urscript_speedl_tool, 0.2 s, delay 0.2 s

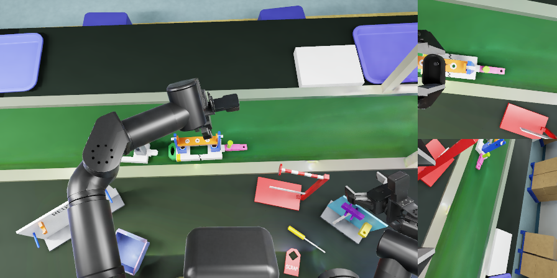R 452 1000 274, -33 57 75, 92 1 39, 107. L -22 1023 459, 17 98 2, 16 -1 -99, 45. Camera 1252, -2 92 38, 100 2 0

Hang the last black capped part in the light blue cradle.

speedl(in_tool([0.000, 0.000, 0.000, 0.00, 0.00, 0.00]), a=5) # right
rq_move(0) # right
speedl(in_tool([-0.218, -0.188, -0.062, 0.04, 0.19, -0.01]), a=5) # left
rq_move(255) # left
